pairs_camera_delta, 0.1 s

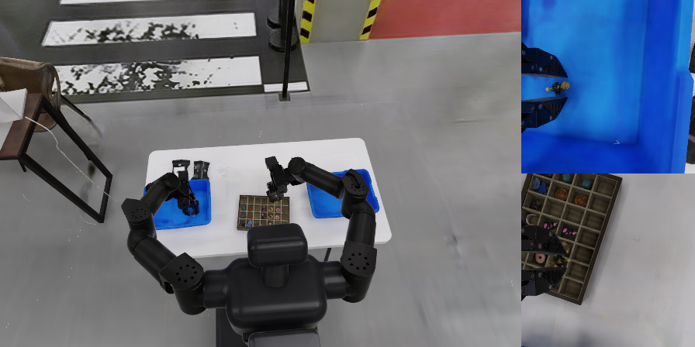R 70 121 1481, -1 45 89, 96 -24 13, 17. L -334 190 1529, 0 49 87, 98 -15 9, 27. Camera 1437, 0 -50 -87

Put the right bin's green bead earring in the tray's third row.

R: position x=-55 y=+17 z=+5 rotation rx=+0.0 ry=-3.1 rz=-5.4 grip=-14 | L: grip=+1
